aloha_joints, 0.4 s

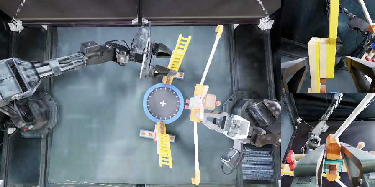R joints 34 -49 61 -104 50 18, -6 -164 324, 24 97 2, -3 -2 100, 21. L joints 31 22 10 58 -49 -70, 169 -116 238, -17 -99 -1, -90 15 40, 61. Camera 0 -7 853, 11 1 -99, 0 -100 -1
[0.537, 0.389, 0.172, 1.013, -0.863, -1.216, 0.98, 0.595, -0.851, 1.065, -1.813, 0.872, 0.308, 0.34]

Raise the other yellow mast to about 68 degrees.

[0.610, 0.345, 0.261, 1.044, -0.936, -1.207, 0.99, 0.595, -0.851, 1.065, -1.813, 0.872, 0.308, 0.00]
